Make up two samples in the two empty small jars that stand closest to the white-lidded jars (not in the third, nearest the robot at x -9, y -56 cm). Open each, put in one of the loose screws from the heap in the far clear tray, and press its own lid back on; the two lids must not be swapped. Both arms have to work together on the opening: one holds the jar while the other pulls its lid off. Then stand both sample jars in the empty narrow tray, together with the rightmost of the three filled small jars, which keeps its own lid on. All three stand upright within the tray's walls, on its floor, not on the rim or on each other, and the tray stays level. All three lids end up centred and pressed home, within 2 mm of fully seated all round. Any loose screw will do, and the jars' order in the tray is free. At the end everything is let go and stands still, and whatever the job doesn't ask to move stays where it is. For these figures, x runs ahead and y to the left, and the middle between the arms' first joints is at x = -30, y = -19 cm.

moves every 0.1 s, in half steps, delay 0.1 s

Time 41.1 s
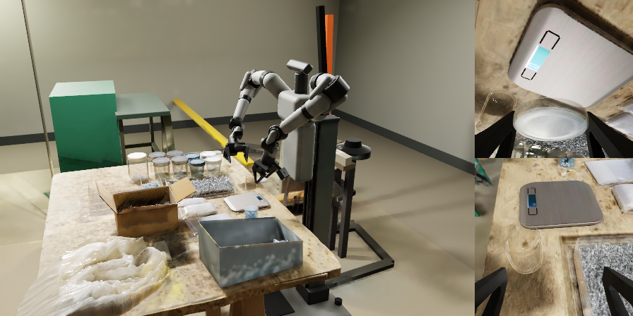C520 R503681724519547414403496477079e524598821 L526682670474594523436501423055e592576638

R470488493506500505500
R471490492506500505500
R471490492506500505500
R468488491506500505500
R470490493508500504500
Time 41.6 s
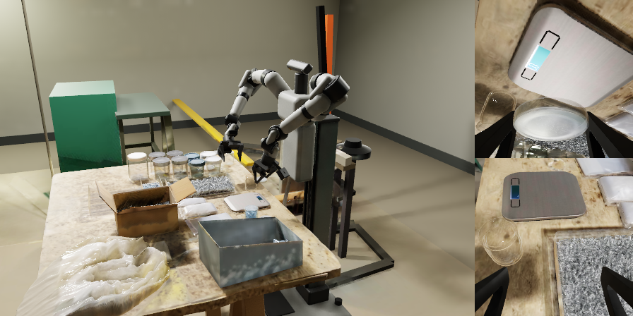C520 R495679723515554417403492477076e524596820 L526682670474594523436501423055e592576638

R481492495
R481496492502500503496
R476500491505502504500
R469498489506502505500
R469496489506500505500
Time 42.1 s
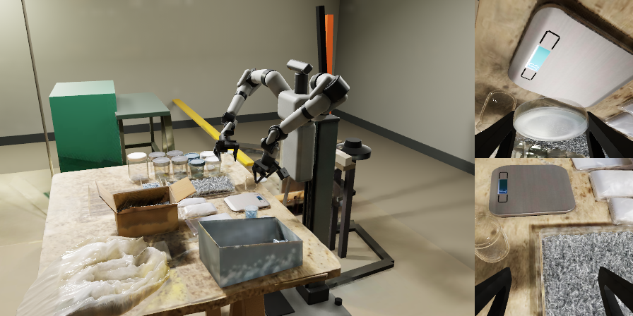C520 R489679722513558420403491478072e522596819 L526682670474594523436501423055e592576638

R469498489506500505500
R469498489508500504500
R470498487507500502500
R469498489505502504500
R480498493
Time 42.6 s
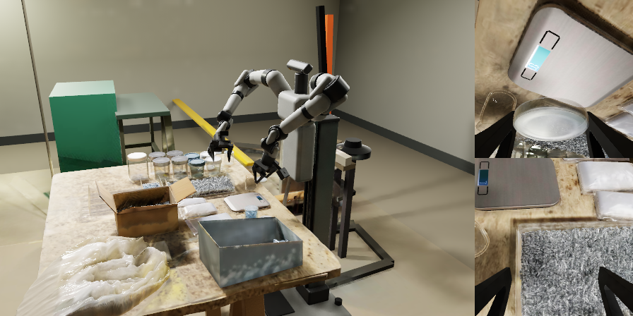C520 R482679720510564424403489478072e519597817 L526682670474594523436501423055e592576638

R478498491505500504495
R473498491506500505495
R468496487506500505500
R470498487505500504500
R470500490508500504500
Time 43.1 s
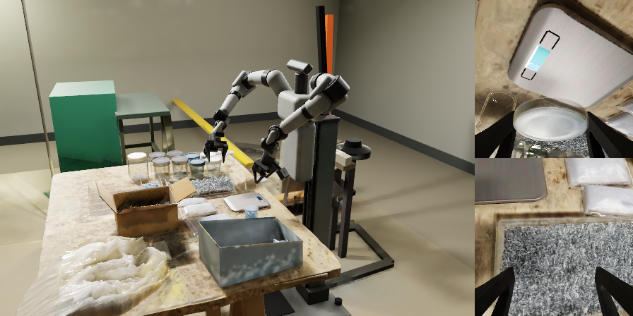C520 R476679718507567427403487478067e516598815 L526682670474594523436501423055e592576638

R472498489508500504500
R470496487506500505500
R470496487506500505500
R478498491
R478498491505500504500
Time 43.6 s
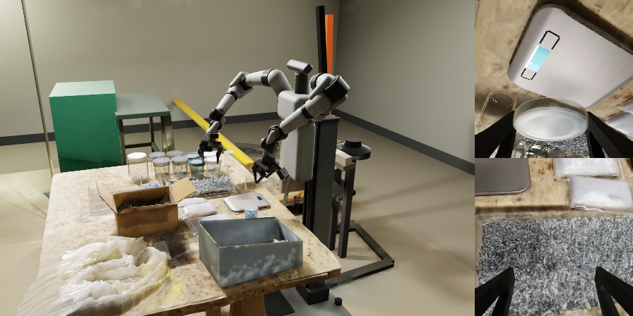C520 R469679716505572430403485479067e512599812 L526682670474594523436501423055e592576638

R474500492506500505500
R469498489506500505500
R469496489506500505500
R470498487506500505500
R470498487506500505500
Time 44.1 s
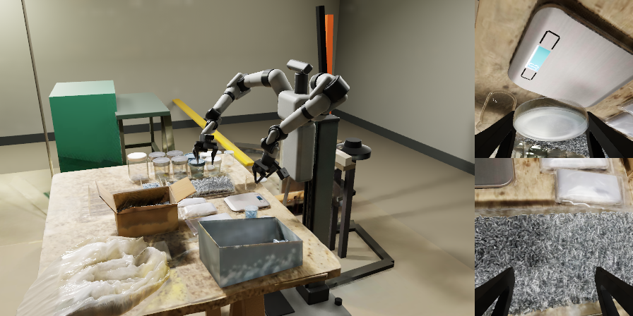C520 R463680714502575434404484479067e510601809 L526682670474594523436501423055e592576638

R470498487506500505500
R469498489508500504500
R478496491505500504500
R478494491504500505491
R474498492506500505491
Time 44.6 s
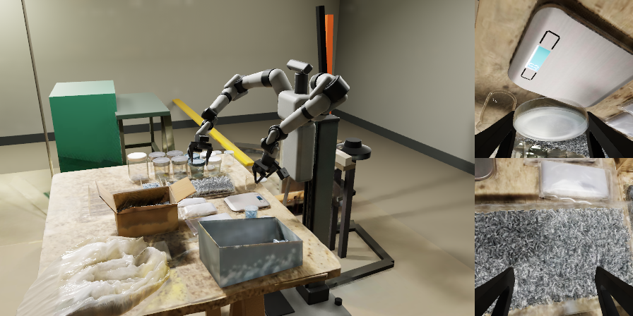C520 R456680712499579438404482479064e506602805 L526682670474594523436501423055e592576638

R467498490509500506500
R469496486506500505500
R471496485506500505500e485514484
R470498487506500505500
R473500488505500504500
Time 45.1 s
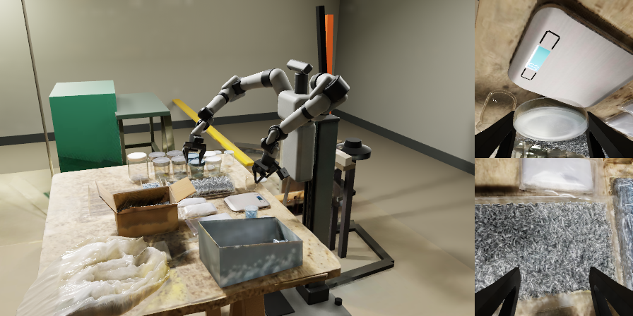C520 R448679710494582443405479478057e503604801 L526682670474594523436501423055e592576638

R477508493508500501500
R482504493507500502500
R482498489505500504500
R473494488506500505500
R467494490506502505500
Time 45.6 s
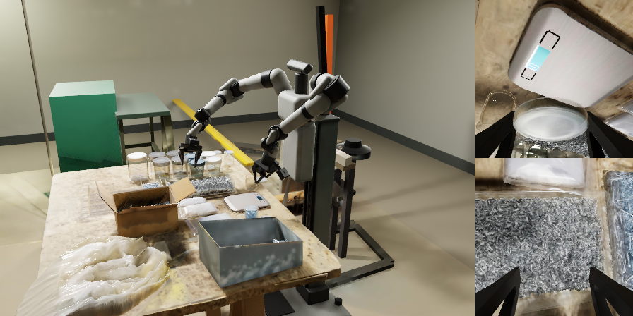C520 R444681708493585447405479478057e500606798 L526682670474594523436501423055e592576638

R469494489506500505500
R470496487506500505500
R470496487506502505500
R472496486506500505500
R469496486506500505500
